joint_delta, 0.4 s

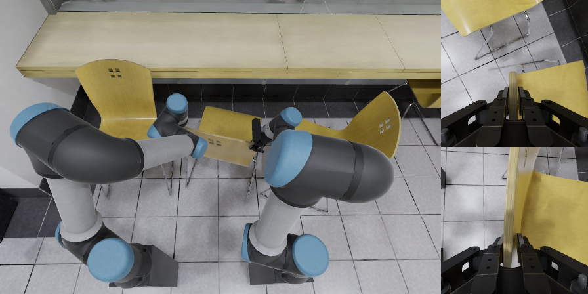R joints -195 -77 129 -144 -67 -103, 489 -190 51, 13 38 -92, 99 -5 13, 13. L joints -213 -68 115 -148 -76 -97, 586 153 60, 29 11 -95, 88 -43 22, 12. Camera -81 -11 988, 51 -3 -86, -2 -100 2

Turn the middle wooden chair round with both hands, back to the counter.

R480498458564507478490 L493502443574504493490
